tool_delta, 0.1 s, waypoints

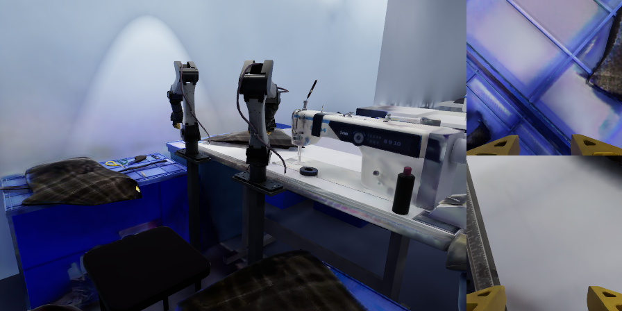R 117 280 1339, -23 75 62, 94 1 33, 48. L -305 332 1759, 8 85 52, 99 -2 -12, 29. Camera 410, 0 28 96, 100 -1 0

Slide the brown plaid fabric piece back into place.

R550582564471482538482 L498640450480504533501
